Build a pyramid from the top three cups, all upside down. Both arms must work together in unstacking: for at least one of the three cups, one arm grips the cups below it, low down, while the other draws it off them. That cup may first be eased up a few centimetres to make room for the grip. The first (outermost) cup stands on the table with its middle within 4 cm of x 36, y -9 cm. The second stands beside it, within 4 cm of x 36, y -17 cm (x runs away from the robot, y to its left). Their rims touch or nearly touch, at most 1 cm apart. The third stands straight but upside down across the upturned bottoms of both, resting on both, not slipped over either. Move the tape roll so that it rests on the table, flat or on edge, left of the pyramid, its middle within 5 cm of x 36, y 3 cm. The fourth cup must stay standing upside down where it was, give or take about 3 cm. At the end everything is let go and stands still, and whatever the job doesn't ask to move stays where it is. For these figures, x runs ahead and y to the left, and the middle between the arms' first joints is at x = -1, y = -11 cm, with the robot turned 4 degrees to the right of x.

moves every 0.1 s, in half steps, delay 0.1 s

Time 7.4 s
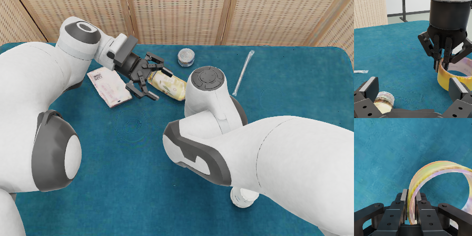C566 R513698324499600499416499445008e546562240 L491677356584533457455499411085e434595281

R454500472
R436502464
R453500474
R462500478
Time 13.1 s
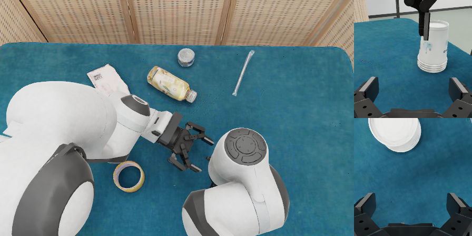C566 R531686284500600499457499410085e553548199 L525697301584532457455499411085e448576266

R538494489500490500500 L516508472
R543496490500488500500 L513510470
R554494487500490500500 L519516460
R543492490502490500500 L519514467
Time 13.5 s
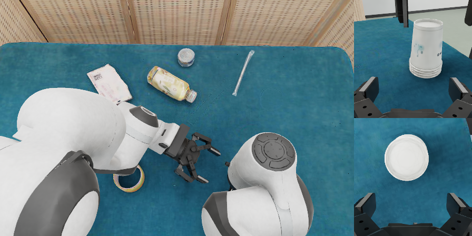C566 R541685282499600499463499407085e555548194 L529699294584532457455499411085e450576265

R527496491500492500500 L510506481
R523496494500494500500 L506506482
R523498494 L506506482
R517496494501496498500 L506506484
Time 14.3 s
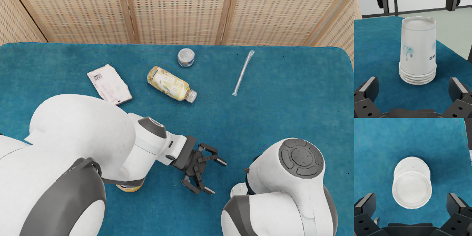C566 R548684279499600500470499405085e557548189 L532701289584532457455499411085e452576264

R508498498 L502504491
L499502496
hold
hold
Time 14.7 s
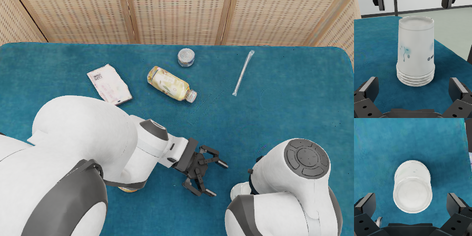C566 R549684279499600500472499404085e558548188 L533701288584532457455499411085e452576264

hold
hold
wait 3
R500512498 L514504490
R500524498 L529510483
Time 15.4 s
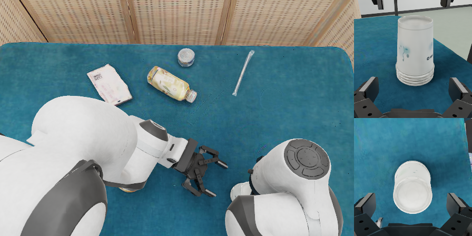C566 R549684279500600500472499404085e558548189 L533701287584532457455499411085e453576264

R500536500 L551518471
R499542502 L558524469
R499536502 L561524471
R499530502 L557524474
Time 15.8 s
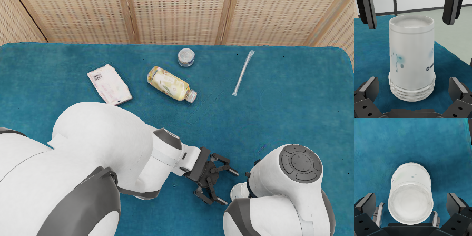C566 R549692278500600499472499404085e557548196 L544705280584533457455499411085e458578264

R499514502500502500460 L547518480
R499506502500502500460 L538516487
R499500502500500500460 L519508495
R499502502500500500460 L506504501
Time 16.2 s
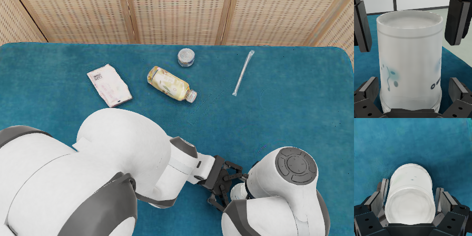C566 R549694279500600499471499404066e556548199 L552708277584533457455499411085e461581265

R500502502500500500460
R500504502500500500460
R500482502500500500460
R500462502500500500460
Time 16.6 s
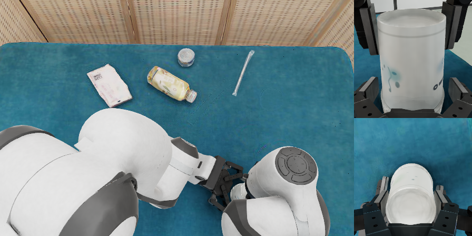C566 R549693279500600500471500404055e557548197 L552708277584533458455499411085e462581265

R500458500
R500472498
R502494500 L502500500500500498460
L502500500500500498460
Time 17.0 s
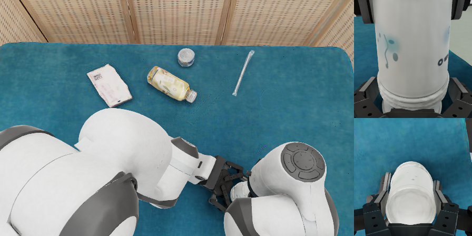C566 R549687279500600500471500404055e558548191 L552708277585532457455500411082e462581265

L500502500500500500460
L500500500500500500460
R500498500 L502500500500500500460
L502500500500500500460
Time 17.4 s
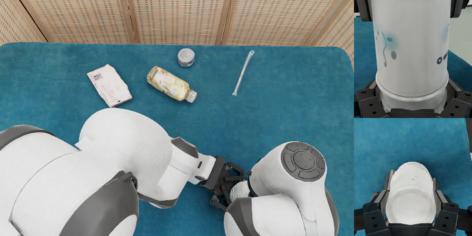C566 R549687279500600500471500404055e558548190 L552708277585532457455500411069e462582265

R500480500 L500500500500500500460
R500464500
R500452500
R500458500
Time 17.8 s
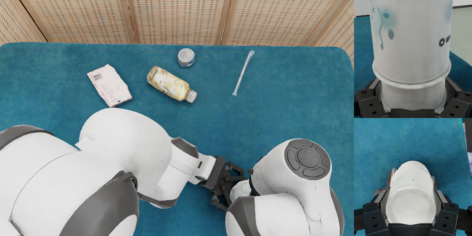C566 R549682279500600500471500404055e558548186 L552708277585532457455500411069e462582265

R500468500
R500474500
R500480500
R500484500
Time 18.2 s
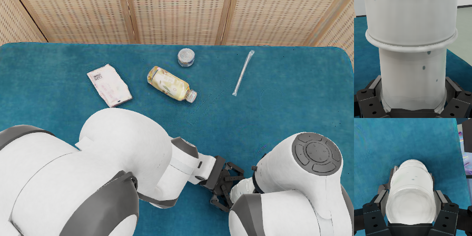C566 R549674279500600500471500404055e559549179 L552708277585532457455500411069e462582265

R500486500
R500486500
R500486500
R500486500
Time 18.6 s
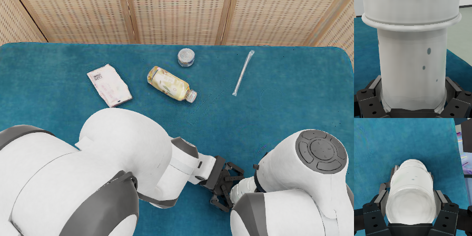C566 R549672279500600500471500404055e560550177 L552708277585532457455500411069e462582265

R500490500
R498494500
hold
hold
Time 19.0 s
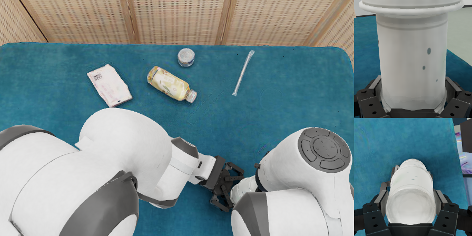C566 R549670279500600500471500404055e560550175 L552708277585532457455500411069e462582265

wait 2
L500500500500500500516
L500500500500500500516
L497500503500500500516
L495498503500500500511
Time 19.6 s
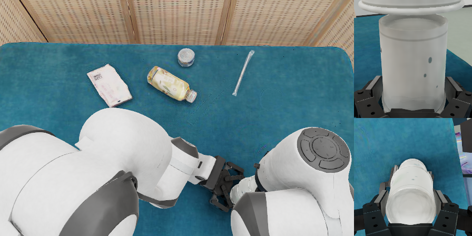C566 R549670279500600500471500404055e560550175 L552708277585532457455500411082e461582265

L478492511
L463484517
L445474530
L441472535
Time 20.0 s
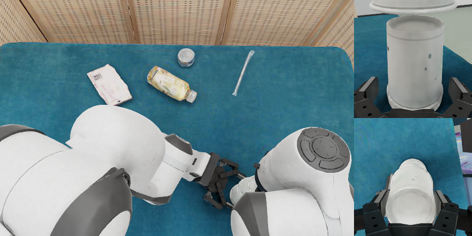C566 R549670279500600500471500404055e560550175 L545706281585532458455500411085e458580265

L448476533
R492492502 L456478539
R484480504 L462476546
R479474505 L461474553
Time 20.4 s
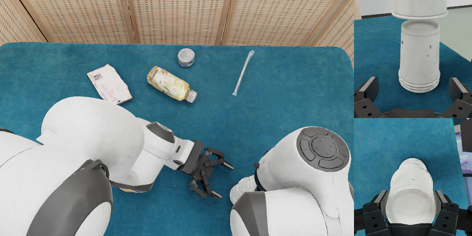C566 R548669279500600500471500404055e560550175 L535701290585532458455500410085e453577265

R461488507 L466474556
R443508510 L473476558
R431518514 L480476560
R434520518 L478480561
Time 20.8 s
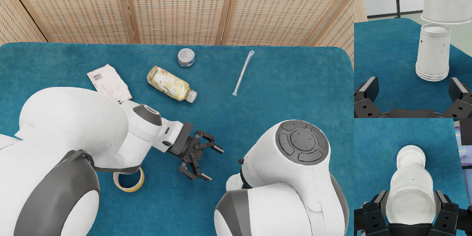C566 R537669281500600499471499404055e559550179 L529696302585532458455500410085e449577266

R438520517 L476480561
R438522515 L476480561
R436524515 L478478561
R436522517 L478478561
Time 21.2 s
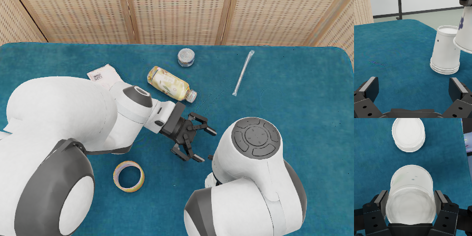C566 R524673284500600499471499404055e555548189 L524692315585532458456500410085e446579269

R436522517 L478478561
R436522517 L476478561
R438522517 L476480561
R438522517 L478480561
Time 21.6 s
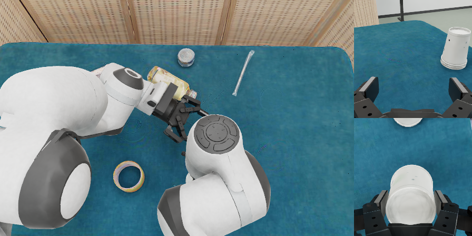C566 R512677287500600499471499404055e551548198 L519688326585532458456500410085e444582272

R438528517 L477478559
R440532516 L477478559
R444534516 L479480557
R456538513 L484484543
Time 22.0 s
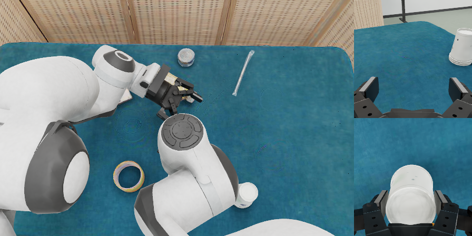C566 R498684290500600499471499404055e545550210 L513683340585532458456500410085e441587275

R468538512 L492490527
R478536510 L496492515
R481526509 L496494515
R485518506 L495494512
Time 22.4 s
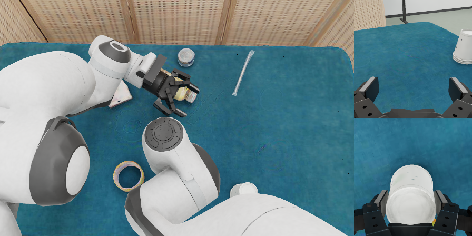C566 R493691292500600499471499404055e541552218 L512682344585532458455500410085e440589277

R491518504 L498498507
R497518503
R499516502
R499512502
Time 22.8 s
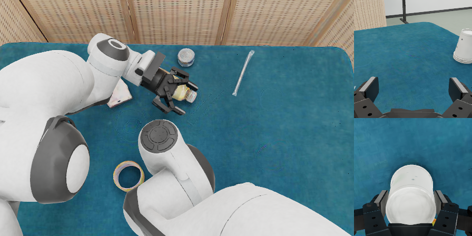C566 R491695292500600499471499404055e539554222 L511682346585532458455500410085e440590278

R499512504
R499514504
R501510504
R500504502
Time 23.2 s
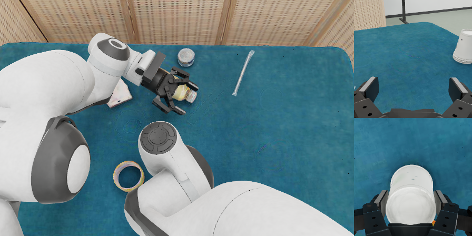C566 R490698292500600499471499404055e539555224 L511682345585532457455500411085e440590278

hold
R502500501502500500530
R502500501502500500530
R502500501502498500530
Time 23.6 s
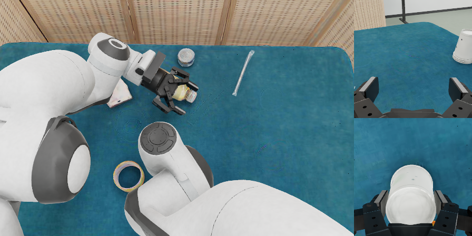C566 R490698292500600499471499404063e539555224 L511682345585532457455500411085e440590278

R502500501500498500522
R502500501500500500513
hold
hold
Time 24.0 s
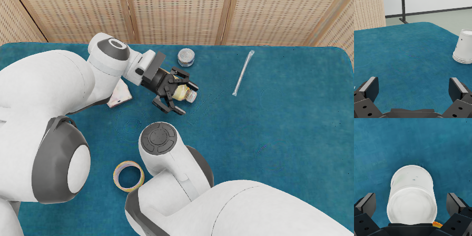C566 R490698292500600499471499404085e539555223 L511682345585532457455500411085e440590278

hold
R502474500
R504450499
R537428491
R566430482
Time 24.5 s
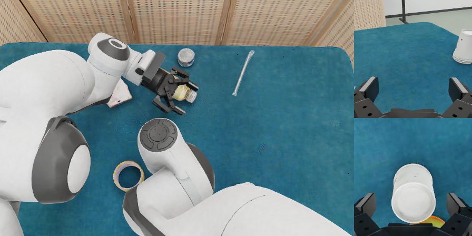C566 R492689292500600499471499404085e542553218 L511682346585532457455500411085e440590278

R583462478
R573490480
R567506480
R545502489
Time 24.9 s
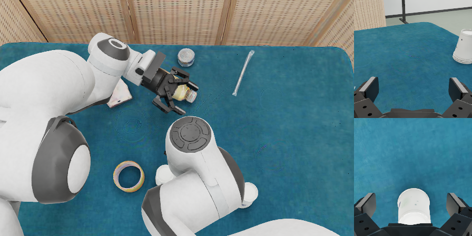C566 R508685288500600499471499404085e548549207 L511682346585532457455500411085e440590278

R547496489
R552498485
R576502482
R549498488
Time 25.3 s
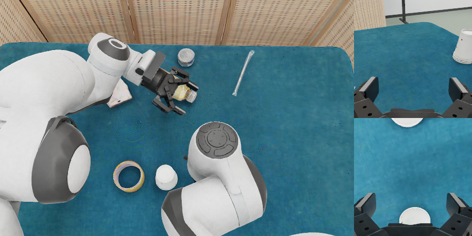C566 R520685286500600499471499404085e551548202 L511682346585532457455500411085e440590278

R542500488
R552500487
R578502483
R551498488
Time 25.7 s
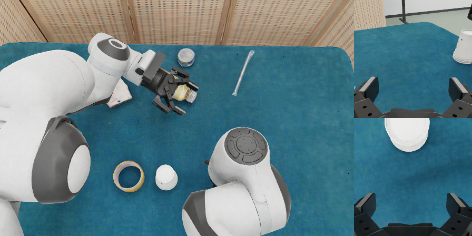C566 R529685284500600499471499404085e553548198 L511682346585532457455500411085e440590278

R538500489
R543500490
R556500486
R543500490
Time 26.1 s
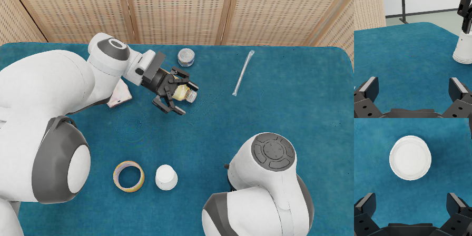C566 R541685281499600499471499404085e556548194 L511682346585532457455500411085e440590278

R527500491
R523500494
R523500494
R517500496
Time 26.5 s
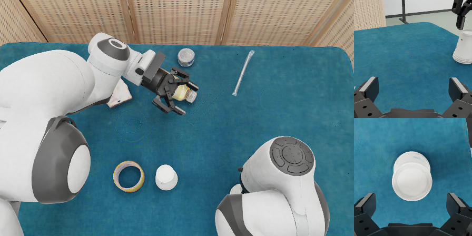C566 R545685280499600499471499404085e557548191 L511682346585532457455500411085e440590278

R515500494
R516498496
R517498494
R515500494
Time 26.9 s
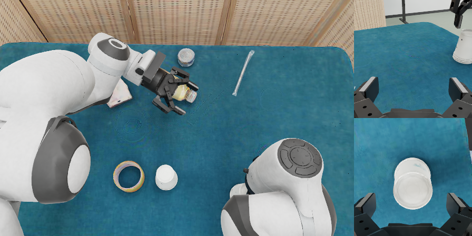C566 R548685279499600499471499404085e557548191 L511682346585532457455500411085e440590278

R509500496
hold
hold
hold
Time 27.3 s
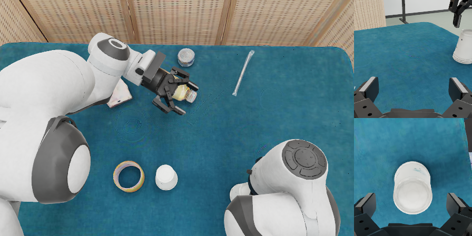C566 R549686279499600499471499404085e558548190 L511682346585532457455500411085e440590278

hold
hold
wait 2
R500512500
R498524500
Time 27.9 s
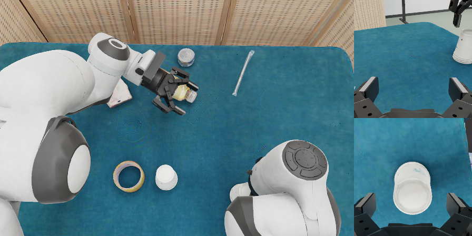C566 R549686279500600499471499404085e558548190 L511682346585532457455500411085e440590278

R498538500
R496542501
R496534501
R496528501
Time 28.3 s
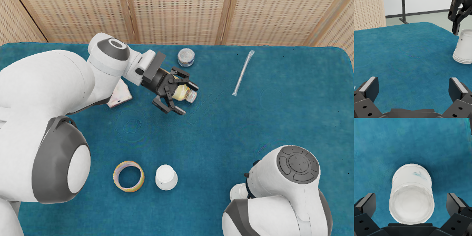C566 R549693278500600499471499404085e557548198 L511682346585532457455500411085e440590278

R497514503500500500460
R498506500500500500460
R498500500500500500460
R498502500500500500460
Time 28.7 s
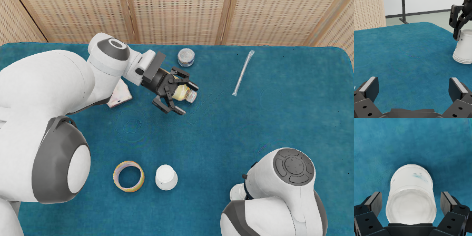C566 R549695278500600500471500404061e556548201 L511682346585532457455500411085e440590278

R498502500500500500460
R498502500500500500460
R498478500500500500460
R498452500500500500460
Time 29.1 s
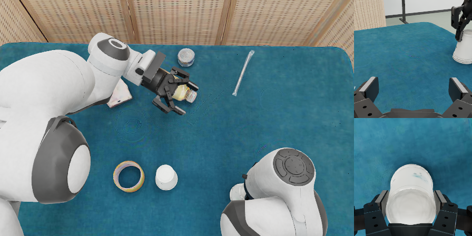C566 R549695279500600500471500404053e556548199 L511682346585532457455500411085e440590278

R500410498
R501392498
R501410498
R500436498
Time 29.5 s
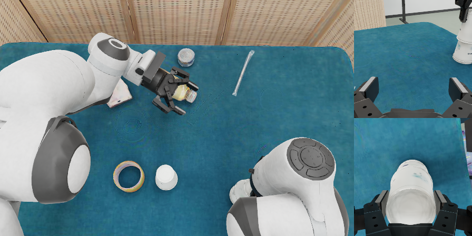C566 R549675279500600500472500404053e559549181 L511682346585532457455500411085e440590278

R500476498
R500492500
hold
hold
